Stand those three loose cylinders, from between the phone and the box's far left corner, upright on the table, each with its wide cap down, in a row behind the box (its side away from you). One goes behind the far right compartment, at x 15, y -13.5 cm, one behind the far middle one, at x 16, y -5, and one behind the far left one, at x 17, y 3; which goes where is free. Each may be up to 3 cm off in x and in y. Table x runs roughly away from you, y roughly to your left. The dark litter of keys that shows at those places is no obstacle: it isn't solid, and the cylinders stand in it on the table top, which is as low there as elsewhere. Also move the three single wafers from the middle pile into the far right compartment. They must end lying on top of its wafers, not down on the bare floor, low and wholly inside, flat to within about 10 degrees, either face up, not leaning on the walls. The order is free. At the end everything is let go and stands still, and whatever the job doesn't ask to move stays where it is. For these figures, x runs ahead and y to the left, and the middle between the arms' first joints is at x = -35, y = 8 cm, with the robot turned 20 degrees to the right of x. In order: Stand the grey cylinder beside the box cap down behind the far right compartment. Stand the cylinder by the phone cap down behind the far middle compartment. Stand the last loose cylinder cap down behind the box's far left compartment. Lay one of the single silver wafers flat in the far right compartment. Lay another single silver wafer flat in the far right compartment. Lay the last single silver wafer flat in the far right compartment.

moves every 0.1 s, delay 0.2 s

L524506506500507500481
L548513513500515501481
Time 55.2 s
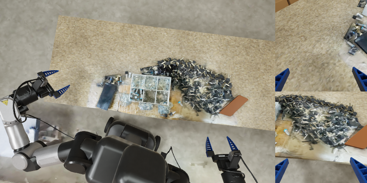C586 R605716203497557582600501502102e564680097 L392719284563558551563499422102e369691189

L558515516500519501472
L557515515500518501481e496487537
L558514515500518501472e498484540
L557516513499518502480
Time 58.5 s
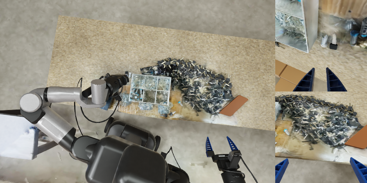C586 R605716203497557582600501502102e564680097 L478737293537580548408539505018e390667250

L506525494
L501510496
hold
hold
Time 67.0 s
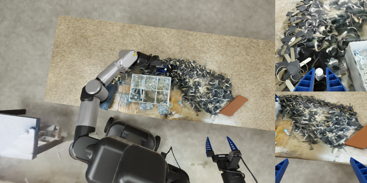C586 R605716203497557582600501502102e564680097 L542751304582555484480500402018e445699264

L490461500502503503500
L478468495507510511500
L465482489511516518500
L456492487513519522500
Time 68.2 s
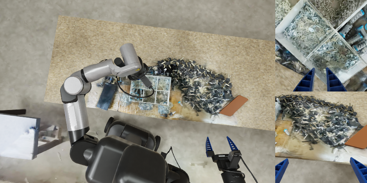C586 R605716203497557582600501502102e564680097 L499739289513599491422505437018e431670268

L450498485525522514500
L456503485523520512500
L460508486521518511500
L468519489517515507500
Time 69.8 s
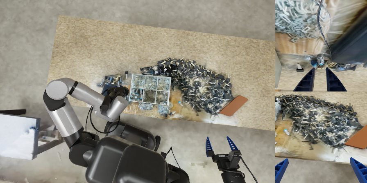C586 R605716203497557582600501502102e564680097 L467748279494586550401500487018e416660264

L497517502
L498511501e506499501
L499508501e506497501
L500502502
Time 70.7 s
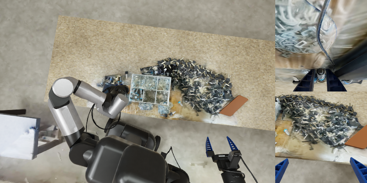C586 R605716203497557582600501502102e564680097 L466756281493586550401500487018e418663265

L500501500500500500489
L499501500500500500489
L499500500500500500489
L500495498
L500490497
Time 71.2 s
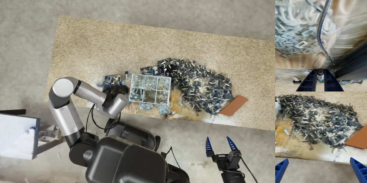C586 R605716203497557582600501502102e564680097 L466756281493586550401500487011e418663265

L501478495
L502470492
L503479496
L502492501
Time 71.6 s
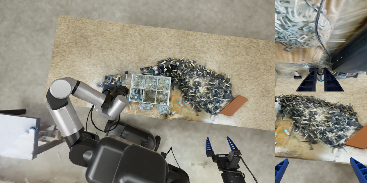C586 R605716203497557582600501502102e564680097 L466751278493587549401499487011e418660264

L500498502
L500498502
L500498502
L500498502
L500499501
hold
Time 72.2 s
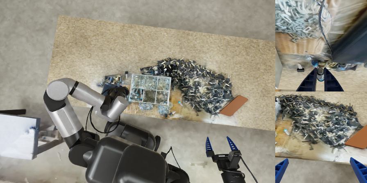C586 R605716203497557582600501502102e564680097 L467747278493586550401500487011e417656263

hold
L515481508489491497490
L530463516478482494490
L543457526477477488490
L542467523476477487490
L541481521476478486490e523501506
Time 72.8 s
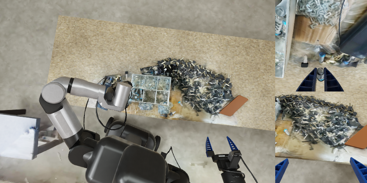C586 R605716203497557582600501502102e564680097 L476737283492597524406500466011e420653263

L540491521476478485490e526509508
L538497523478477483490
L538502521478477481490
L538503520479477479490
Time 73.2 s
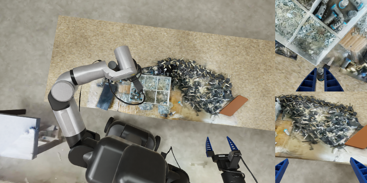C586 R605716203497557582600501502102e564680097 L491731290509599492420503441011e427655265

L538503520480477479490
L537506520483478478490
L535509519485479477490
L527518515487482479490
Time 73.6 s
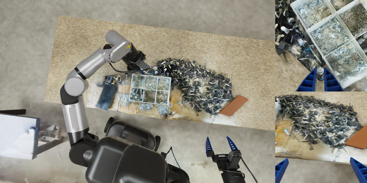C586 R605716203497557582600501502102e564680097 L510730300550582473449503414011e432669268

L522527512490483481490
L516537507492485483490
L511542504493487484490
L505536501495492490490
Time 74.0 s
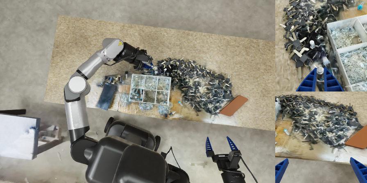C586 R605716203497557582600501502102e564680097 L520739306578559479473502404011e430683268

L503526498497497496490
L502514500
L502510499
L501507498
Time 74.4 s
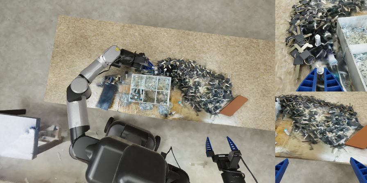C586 R605716203497557582600501502102e564680097 L521750307584551483480500402011e428693266

L501506497
L501504498
L501502498
L501502498499500500514
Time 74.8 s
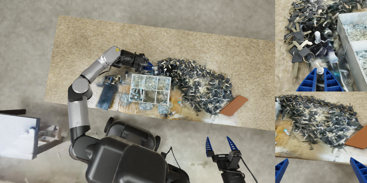C586 R605716203497557582600501502102e564680097 L521751307585551483480500402011e429695266

L501502498499500500507
L501502498
L501501498
hold
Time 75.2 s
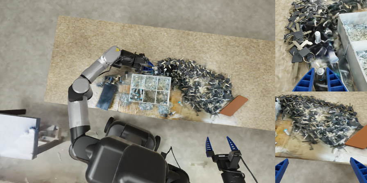C586 R605716203497557582600501502102e564680097 L521751307585551483480500402019e429695266

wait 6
L496495501
L492489501
L485473502501498501500
L482461500501496502500
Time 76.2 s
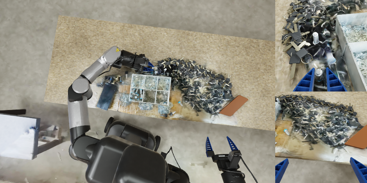C586 R605716203497557582600501502102e564680097 L521751306584550482480499402018e427693266

L479469499500489508500
L477483497498481514500
L476491494498478517500
L479495495499480517500
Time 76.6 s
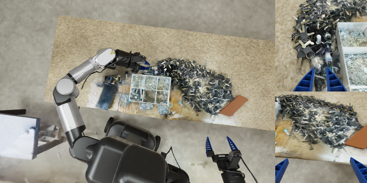C586 R605716203497557582600501502102e564680097 L512739305580560495499494400018e414679265

L486495496500487512500e494467493
L484495497498484513500e501467493
L478498497495476517500
L475496496494473519500
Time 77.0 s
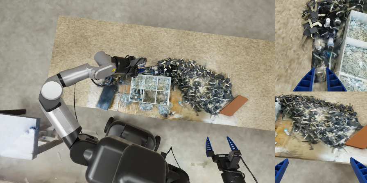C586 R605716203497557582600501502102e564680097 L506739303567574510524491403018e409664262

L472496496492470520500
L473495495489470520500
L475495495487472517500e515502506
L478496496486474513500e511514509
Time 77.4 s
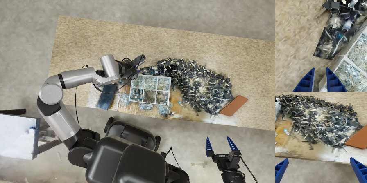C586 R605716203497557582600501502102e564680097 L495739301539590519561490422018e414652260

L480500494484473511500
L479502493483474510500
L478502494483474509500
L474508494483474507500e505514506
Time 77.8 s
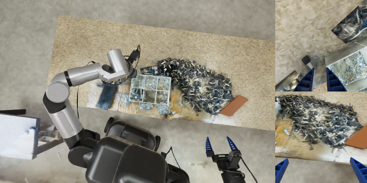C586 R605716203497557582600501502102e564680097 L484739297511599504591492460018e421653263

L473513493484476505500e499517506
L471519491483477503500
L469522491483477501500
L479514496491486501500
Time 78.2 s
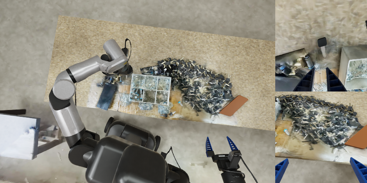C586 R605716203497557582600501502102e564680097 L475743294505599485600494493018e423657265

L491504501498495500500
hold
hold
hold
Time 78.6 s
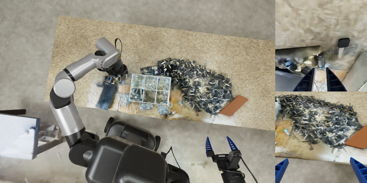C586 R605716203497557582600501502102e564680097 L468747292508596474599495510018e421662265

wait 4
L501512498
L501523496
L500523495
L500517496
L500510498
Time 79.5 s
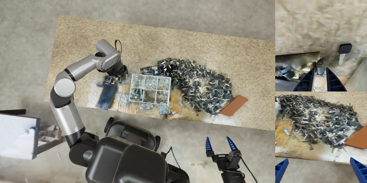C586 R605716203497557582600501502102e564680097 L469752291509596475599494510018e420663266

L500507498
L501504499
L500504499
L500504499
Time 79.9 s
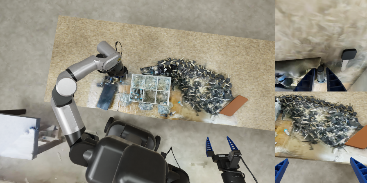C586 R605716203497557582600501502102e564680097 L469755291509596475599494510018e421665266

L500504499
L500504498
L500504498
L500504499
L500504499
L500504498
L500504498
L500504499
L500504499
L500504498
L500500499500500503500
L500496499500500504500
L500495500500501510500
L501496502501501515500
L504497501501502517500
L502498501501501518500
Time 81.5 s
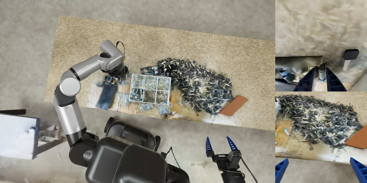C586 R605716203497557582600501502102e564680097 L468754291498597474599504511018e426664267

L502499501501501516500
L501500501501501513500
L500503501501500507500
L499505500500500503500
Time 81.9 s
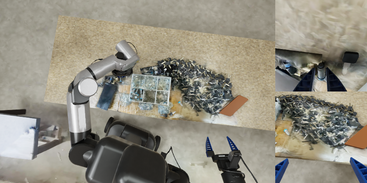C586 R605716203497557582600501502102e564680097 L469754291474593475595529510018e442666268

L498505500
L498506498
L499504499
hold
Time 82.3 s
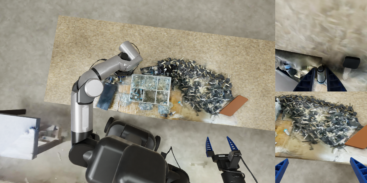C586 R605716203497557582600501502102e564680097 L469756291472593475594531510018e446667267

hold
hold
L500501500501501501482
L500501500501501500482
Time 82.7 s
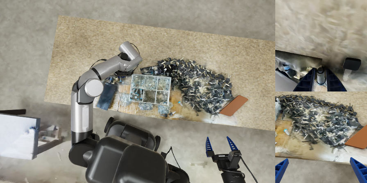C586 R605716203497557582600501502102e564680097 L468756291472593475594531510018e445667268

L501500500500500500489
L501500500500500500489
L500501499500500500489
L501495500
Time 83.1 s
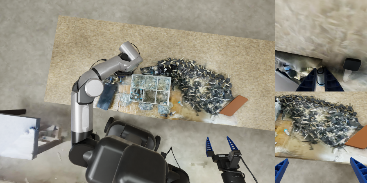C586 R605716203497557582600501502102e564680097 L468756291471593476594532510012e446667267

L502489501
L504476504
L505467506
L503477506
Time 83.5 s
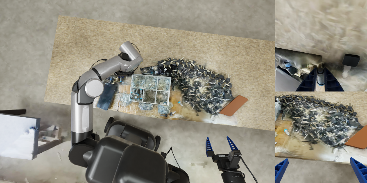C586 R605716203497557582600501502102e564680097 L469753291472593475594532509012e446665267

L500491504
L500498501
L500498500
L500498500
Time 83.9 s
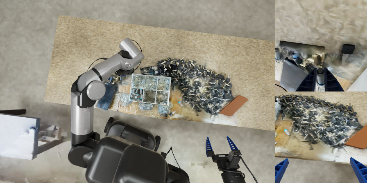C586 R605716203497557582600501502102e564680097 L470747292472593477595531510012e448659265

L500498501
L500498501
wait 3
L506490505509513497490
L512480509517526494490
L516475509520530492490
L515477509520530492490e461479493
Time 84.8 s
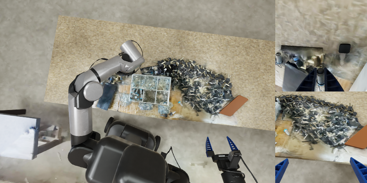C586 R605716203497557582600501502102e564680097 L472743295473596494596527495012e443653264

L515482508519530491490e454493496
L518488507518529488490
L516494506516529486490
L515495507516529485490e446515494
